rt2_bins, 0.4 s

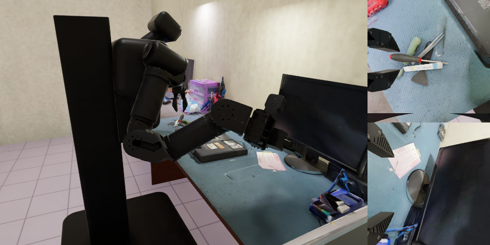R 376 -447 137, 76 31 -57, 38 -93 0, 108. L 294 373 87, 8 9 -99, -84 55 -2, 39. Camera -247 -1026 500, 36 88 -32, 93 -38 0

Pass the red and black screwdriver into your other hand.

0 128 128 128 128 128 128 0 133 125 123 133 127 112 163
